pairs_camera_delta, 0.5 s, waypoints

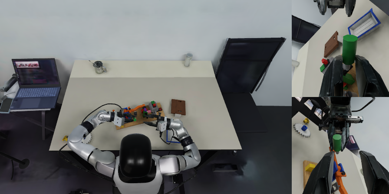R -1 122 939, -98 -16 7, 15 -97 -19, 31. L -71 121 970, 93 13 34, -20 97 16, 14. Camera 1068, 2 -57 -82

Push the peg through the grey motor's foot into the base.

R: position x=+0 y=+0 z=+0 grip=-1 | L: position x=+13 y=-7 z=-6 rotation rx=+0.3 ry=+1.5 rz=-2.0 grip=-14
